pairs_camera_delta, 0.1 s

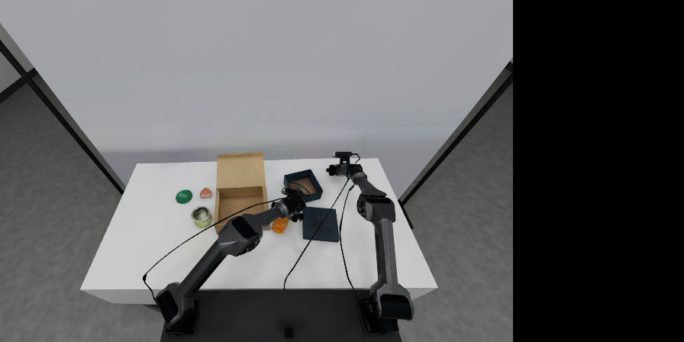R 422 -3 1198, 6 1 100, -100 -3 6, 60. L 127 194 1038, -8 36 93, -91 -41 8, 58. Camera 966, -3 -64 -76

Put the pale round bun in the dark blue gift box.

R: position x=-3 y=-11 z=-37 rotation rx=+1.6 ry=-0.4 rz=-0.6 grip=-4 | L: position x=+5 y=-15 z=-39 rotation rx=-1.0 ry=+1.7 rz=-1.5 grip=-5
